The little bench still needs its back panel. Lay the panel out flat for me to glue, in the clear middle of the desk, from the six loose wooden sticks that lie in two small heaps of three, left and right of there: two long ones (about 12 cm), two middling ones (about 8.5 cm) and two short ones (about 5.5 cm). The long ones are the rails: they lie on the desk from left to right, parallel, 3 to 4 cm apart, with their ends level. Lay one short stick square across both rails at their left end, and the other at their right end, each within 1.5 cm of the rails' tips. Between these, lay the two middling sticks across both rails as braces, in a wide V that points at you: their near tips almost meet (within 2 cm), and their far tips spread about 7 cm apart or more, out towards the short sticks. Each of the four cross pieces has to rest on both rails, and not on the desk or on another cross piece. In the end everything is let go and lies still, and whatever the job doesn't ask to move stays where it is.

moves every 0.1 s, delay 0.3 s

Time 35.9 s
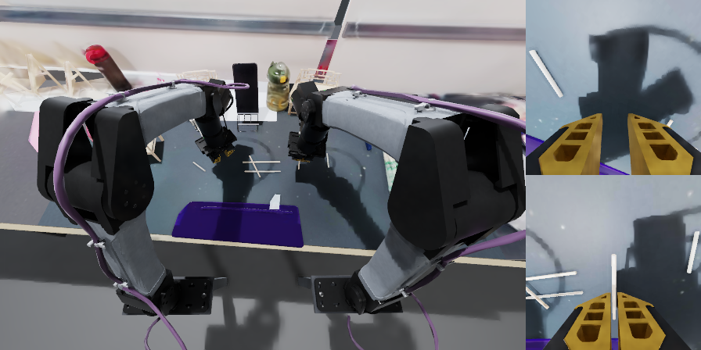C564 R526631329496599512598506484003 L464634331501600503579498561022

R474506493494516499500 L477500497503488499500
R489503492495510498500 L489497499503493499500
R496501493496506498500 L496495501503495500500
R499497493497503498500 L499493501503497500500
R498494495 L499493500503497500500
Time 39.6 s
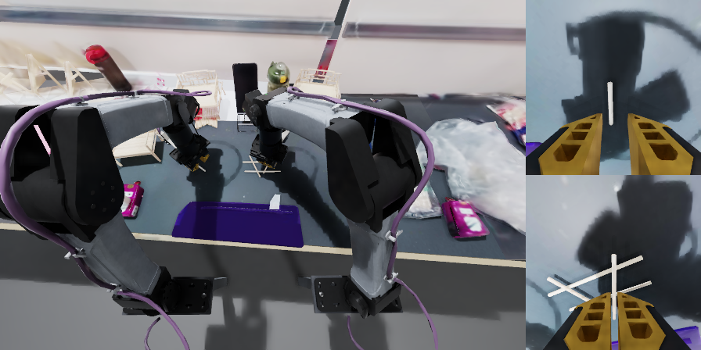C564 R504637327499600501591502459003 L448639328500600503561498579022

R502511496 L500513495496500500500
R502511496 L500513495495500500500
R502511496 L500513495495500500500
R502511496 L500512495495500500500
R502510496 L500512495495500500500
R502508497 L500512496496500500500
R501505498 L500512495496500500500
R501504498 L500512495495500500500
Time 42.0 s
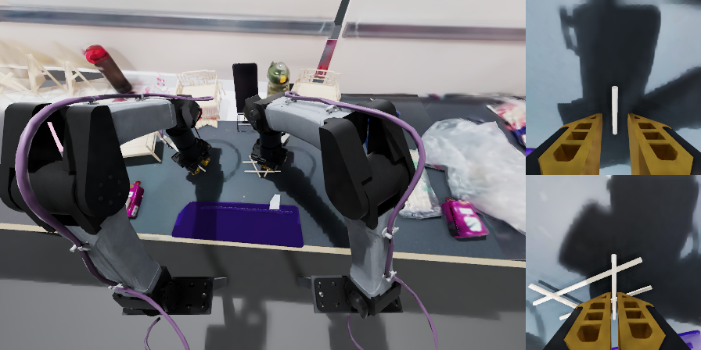C564 R505641326500600498591499459003 L448642326500600499561501579022

R500500500500500500520 L500503499499500500494
R500500500500500500520 L500503498499500500494
R500500500500500500513 L500503498499500500489
L500503497498500500491
L499503497498500501492
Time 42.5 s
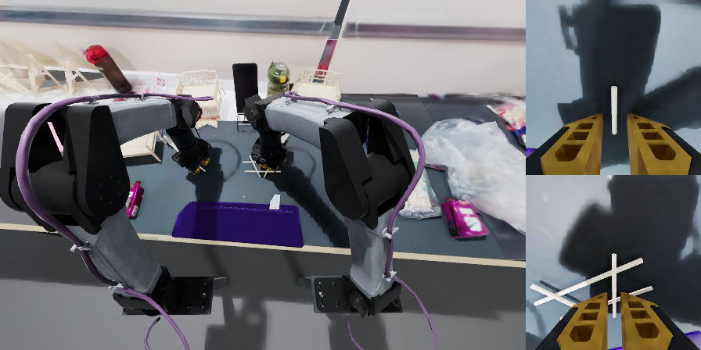C564 R505641326500600499591499459015 L448642327500600499561501579019

L499503497498500501495
L499503497
L499503497
L499503497
L499503497
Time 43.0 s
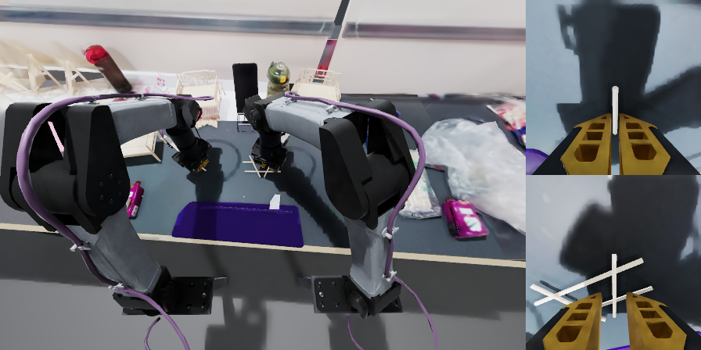C564 R505641326500600499591499459022 L448642327500600499561500579004

R499484503504500502500 L500487501503500500504
R497469506508500504500 L500472506508500500500
R503461508510498505500 L506464508511503500500
R510452512512497506500 L511455509514507500500
R529456516512494505500 L526458508513517500500
R547466518511490503500 L538466505510525501500
R569478519509487500500 L554476502506534501500
R579483520508484498500 L560478502506539502500
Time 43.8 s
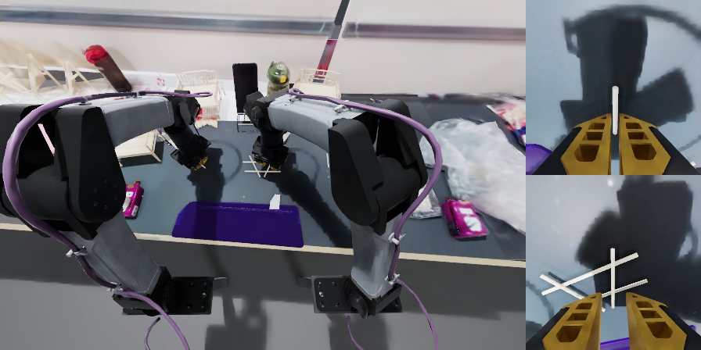C564 R506636326498600502592503460022 L449638328501600504562496578004

R580484522508481498500 L561480503505541502500
R578483522508478497500 L560487500503542502500
R568487519507477497500 L551497497500541504500
R560491515505477497500 L544503495498540505500
R542496511503479498500 L530505495497533504500
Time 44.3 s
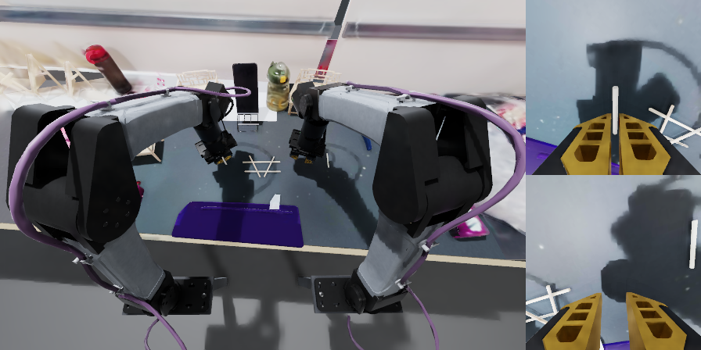C564 R535635332499600504595503468022 L471633329503599510588492546004

R530500508501483499500 L520504497498527503500
R515502506500487499500 L510501497498518502500
R507502506500491500500 L505498498499512502500
R503498507502494500500 L504494500500507501500
R503493508503496500500 L504492500501505500500
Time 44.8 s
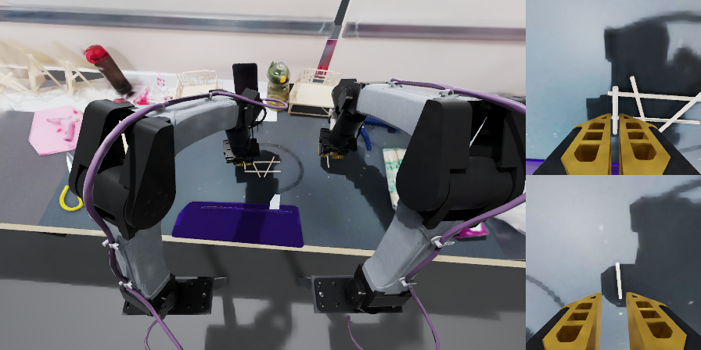C564 R555636334500600504599501486022 L485638327502600504600497508004

R503492508504497500500 L505491501502504500500
R503492509504498500500 L504491500502504500500
R503492509504498500500 L504491500502504500500
R503492508503498500500 L504491500502504500500
R503492508503498500500 L504491501502504500500
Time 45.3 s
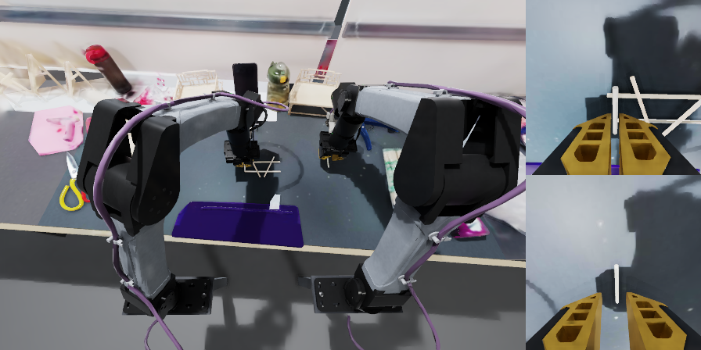C564 R555638334500600502600500491022 L485639327501600502600498503004

R503492508503498500500 L504491500502504500500
R503492508503498501500 L503491501502503500500
R503492508503498501500 L503491501502503500500
R503492508503499501500 L502491501
R503492508503499501500 L502491501
R502492508503499501500 L502491501
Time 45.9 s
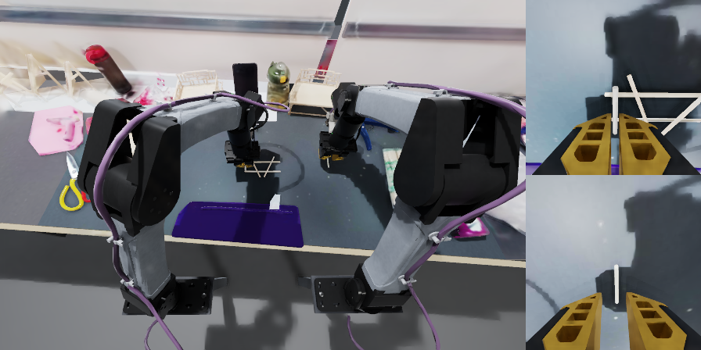C564 R555638334500600502600500492022 L486639327502600502600498502004

R502492508503500501500 L502491501
R502492508503500501500 L502491501
R502492508503500501500 L502491502
R502492508503500501500 L502491502
R502492508503500501500 L501492503
R502492508503500501500 L500493502
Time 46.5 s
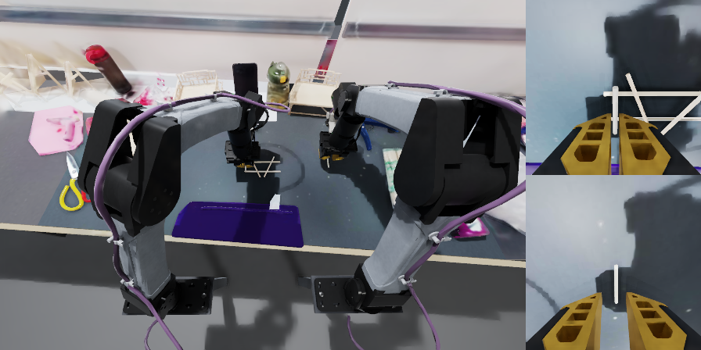C564 R555638334500600502600500492022 L486639326501600502600499500004

R502493507 L500493502
R501496503 L500493502
R500498501 L500493502
L500494502
L500494503
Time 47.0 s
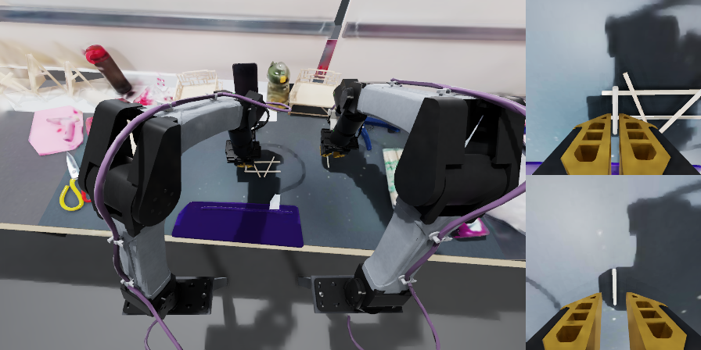C564 R556637336500600504600500492022 L486638326501600502600499499004

L500493503
R499505499499499501500 L500497501501499500500
R500511499497499500500 L500501499500499501500
R500517498495500500500 L499504498499499501500
R500520497494500500500 L499507497498499501500
R500516496495500501500 L498509497498499501500
R500511496496500501500 L498510497497498502500
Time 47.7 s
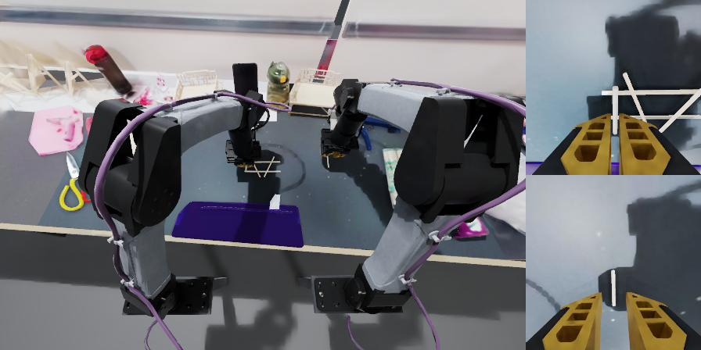C564 R556638336500600503600500492022 L486638326501600502600499499004

R500505498 L498510497497498502500
R499504498 L498510497497499502500
R499504497 L498509498
R499504497 L498508498
R499504497 L499508499
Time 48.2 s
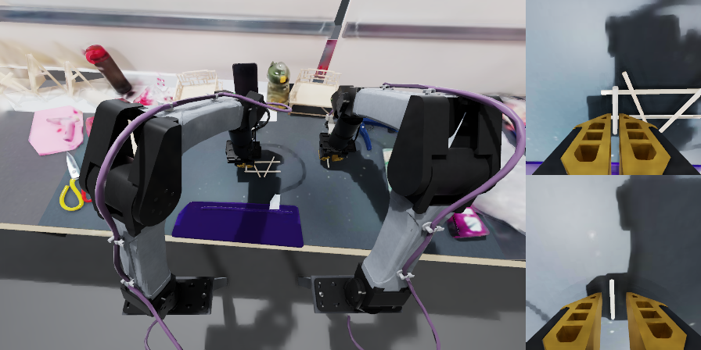C564 R557642336500600499600500492022 L486638326501600501600499499004

R499504497 L499508499
R499504496 L499508499
R499504496 L498508499
R500503496 L498508498
R500504496 L498507498
R500504496 L499505499
R500504496 L499505499
R500503496 L499505499
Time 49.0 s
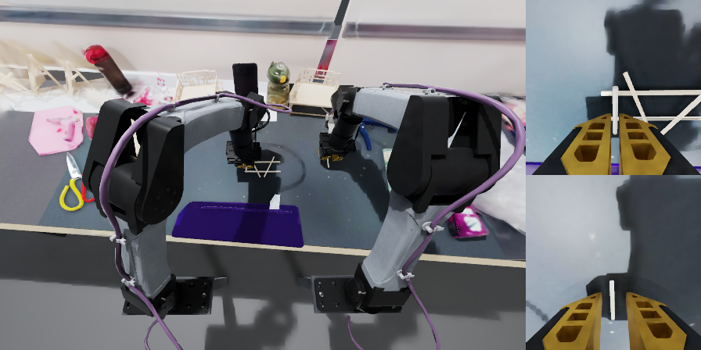C564 R557642336500600499600500492022 L486639326501600500600499499004

R500504496 L499505499
R500504496 L499505499
R500503496 L499505499
R500503496 L499503499
R500504496
R500504496
R500504496
R500503496
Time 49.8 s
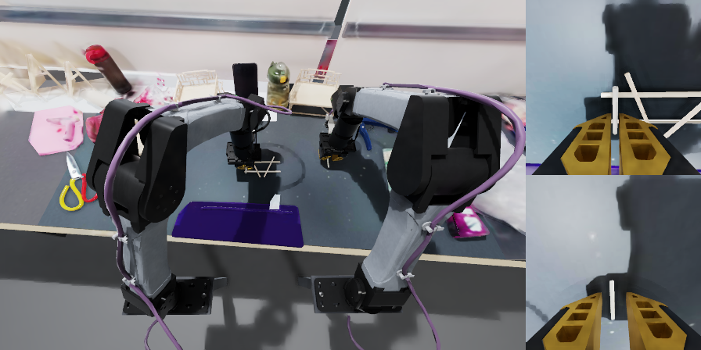C564 R557642336500600499600500492022 L486641326500600499600500499004

R500503496
R500503496
R500503496
R500503496
R500503496498500500494 L500500500500499500515
R500503496498500500494 L499500500500500500515
R500503496498500500489 L499500500500500500511
R500503496498500500491
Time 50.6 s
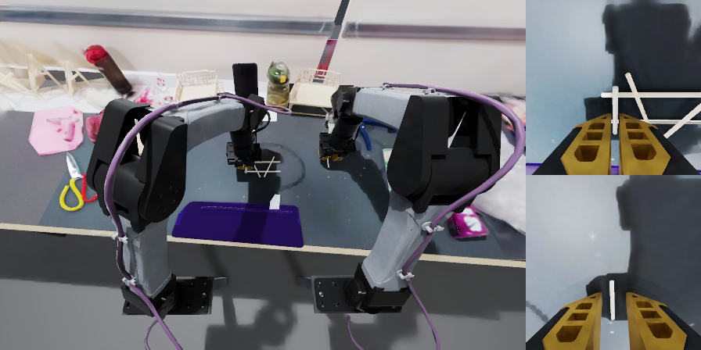C564 R556642336500600499600500492021 L486641326500600499600500500006

R500503496498500500493
R500503497499500499495
R500503497
R500503497
R499503497
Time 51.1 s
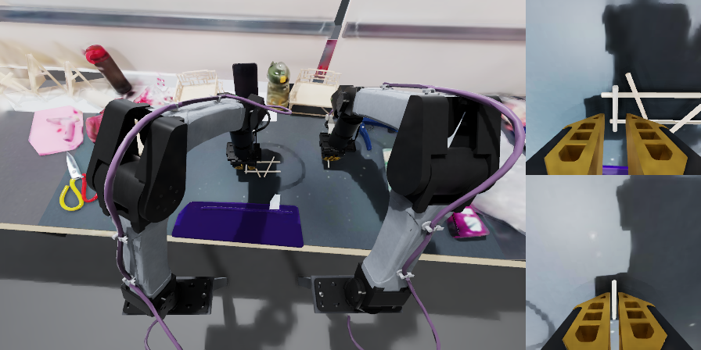C564 R556642336500600499600500492003 L486641326500600499600500500018

R499503497
R499488501504500500504 L502482504505500497500
R499472505508500500500 L503464507510500495500
R490464506511500500500 L498454508513500494500
R482455507513499501500 L492446508515500493500
R459457503512498501500 L476455505512500495500
R438464499510498502500 L461470502509501497500
R419475493506497502500 L445481500507500500500
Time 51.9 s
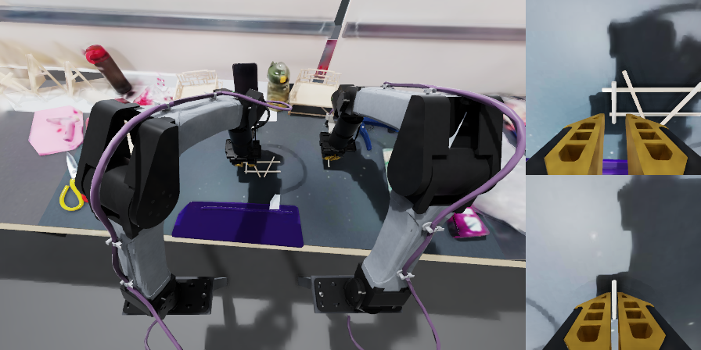C564 R556641336500600500600500493003 L486635326502600504600498500018

R412482489504499503500 L440484499507501500500
R420486490503501503500 L447481502508503500500
R429490494502502502500 L453480504509504500500
R449496499501504501500 L467482505509505500500
R465503499499504500500 L477486504508505500500
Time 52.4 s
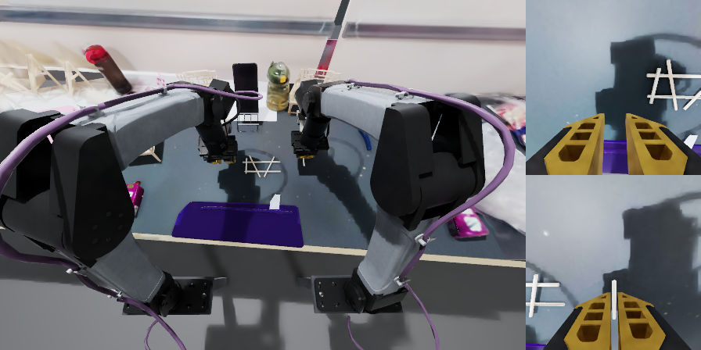C564 R530635333499600504600501503003 L468627324502600508600498504018

R482503498499505500500 L488488505508505500500
R490498501500504500500 L495488507507504499500
R494492503502504501500 L498488508508502499500
R494490505503503502500 L498488509508501499500
R494490505503502502500 L498488508508501499500
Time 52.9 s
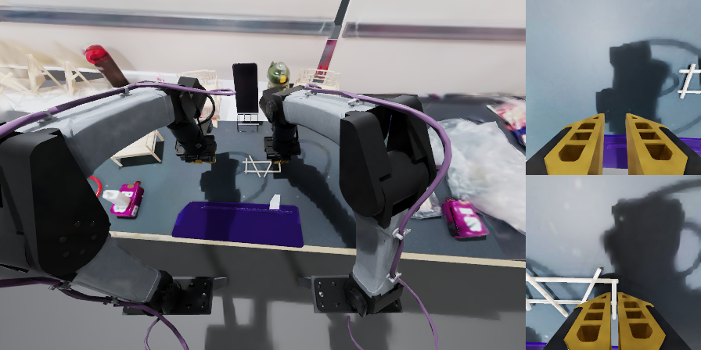C564 R514639330499600501600501504003 L457625322501600509600499501018

R494490505503502502500 L498488508508501499500
R494489505503502502500 L498488508508501498500
R494490505503502502500 L499488508508501498500
R494490505504502502500 L499488509508501498500
R493490505504502501500 L499488509508501498500
R494490505504502502500 L499487509508500498500
R494490505503502502500 L499488509508500498500
R494490505503502502500 L499488509508500498500
R494490505503502502500 L499487509508500498500
R494490505504502502500 L499488509508500498500
R494490505504502502500 L499488509508500498500
R494490505503502501500 L499487509508500498500
R494490504503501502500 L499488509508500498500
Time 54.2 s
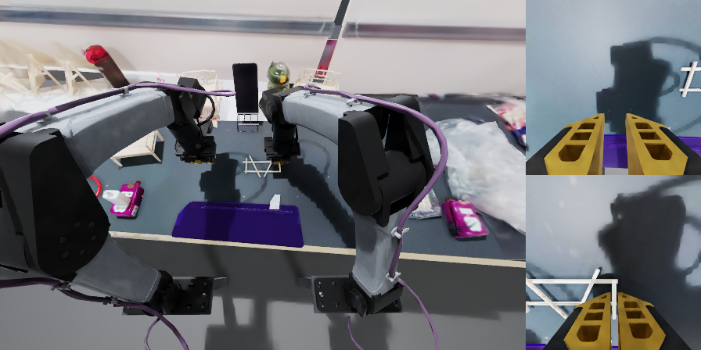C564 R514639330500600500600500503003 L457625322501600509600499500018

R494490504503501502500 L499487509508500498500
R495492503503501501500 L499487509508500498500
R495492503503501501500 L499487509508500498500
R495492503503501501500 L499488509508500498500
R495492503503501501500 L499488509508500498500
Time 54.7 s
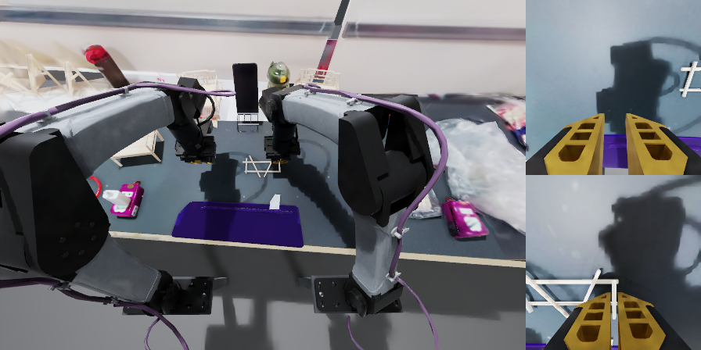C564 R514638330499600500600501502003 L457625322501600509600499500018

R495492503503501501500 L499489508507500499500
R495492503503501501500 L499492506505501499500
R495492503503501501500 L499493506505501499500
R495492503503501501500 L499493506505501499500
R495496502502500501500 L499493506505500499500
R496499501501500500500 L499493506505500499500
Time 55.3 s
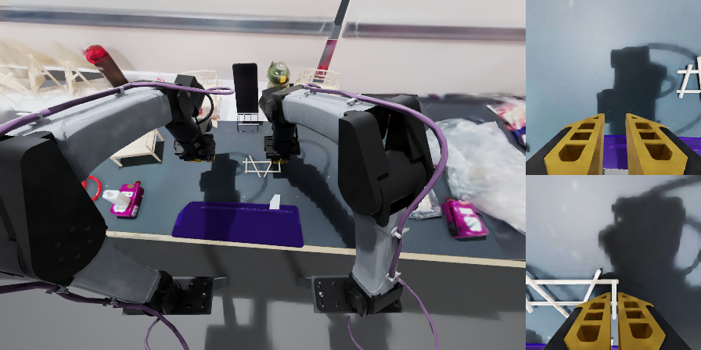C564 R514638330499600500600501502003 L456624323502599511600499500018

R497503501 L499493506505500499500
R498506500499500500500 L499493506505500499500
R499507500 L500493506505500499500
R500508500 L500494505504500499500
R500507500 L500496503503501499500
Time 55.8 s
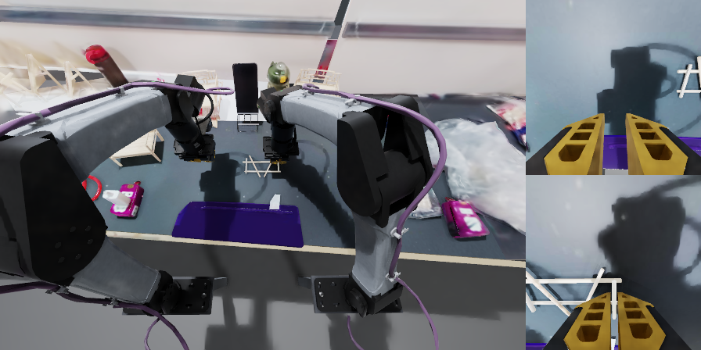C564 R513638330499600500600501501003 L456624323502599511600498500018

R499506501 L500498502
R499506501 L500499502
R499506501 L500498502
R499506501 L500498502
R499505501 L501498502
